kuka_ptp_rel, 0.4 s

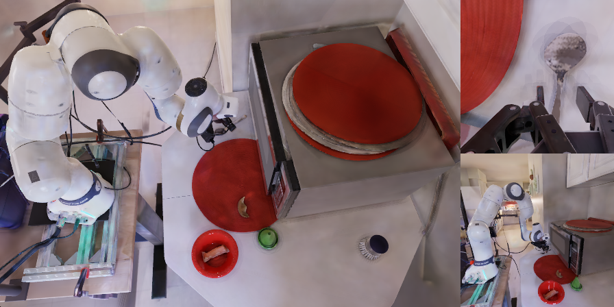R joints 26 32 -1 -136 -25 189 18, 493 280 23, 28 19 -94, -55 84 0, 40. Camera 459 -368 1028, 3 46 -89, 100 -8 -1

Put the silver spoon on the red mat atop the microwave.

PTP_REL {A1 0.04, A2 -0.09, A3 -0.04, A4 -0.10, A5 -0.07, A6 0.02, A7 0.08}
GRIP(39.9)
